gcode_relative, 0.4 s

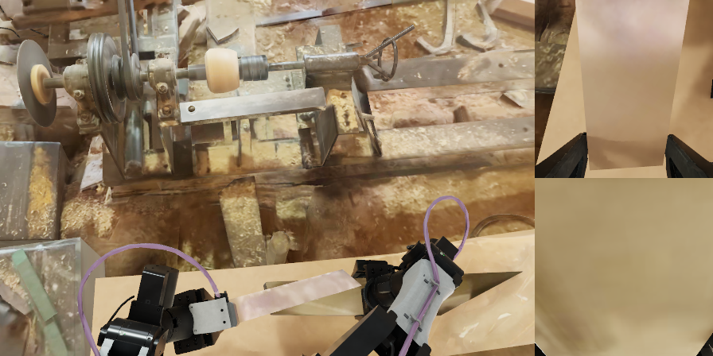R 157 -272 83, -1 38 -93, -100 4 2, 75. L 138 21 122, 12 -53 -84, -99 -17 -3, 49. Camera 80 -78 1011, 36 -3 -93, -7 -100 0

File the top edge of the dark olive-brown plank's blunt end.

T1 G91 G1 X-0.1 Y-23.4 Z6.5 A1.5 B0.0 C-0.2 S33.7
T2 G91 G1 X2.9 Y-10.7 Z-10.6 A0.1 B-0.5 C-0.9 S6.7
